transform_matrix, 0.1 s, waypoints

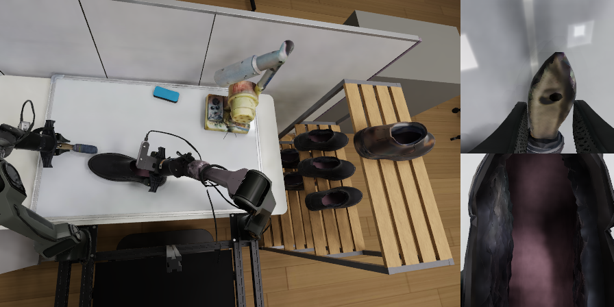R 225 71 94, 13 52 -85, 98 -21 2, 75. L 339 366 55, 19 -37 -91, 97 -4 22, 26. Camera 2 7 1057, 27 -25 -93, -9 -97 24
right matrix: 0.169 0.977 0.132 0.225 0.830 -0.213 0.515 0.071 0.532 0.023 -0.847 0.094; gripper: 0.075
left matrix: 0.123 0.973 0.194 0.339 0.929 -0.044 -0.368 0.366 -0.349 0.225 -0.910 0.055; gripper: 0.026

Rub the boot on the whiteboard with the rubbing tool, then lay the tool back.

right matrix: 0.160 0.981 0.114 0.221 0.843 -0.195 0.502 0.068 0.514 0.016 -0.857 0.091; gripper: 0.035
left matrix: 0.150 0.973 0.173 0.333 0.916 -0.071 -0.395 0.355 -0.372 0.218 -0.902 0.055; gripper: 0.000
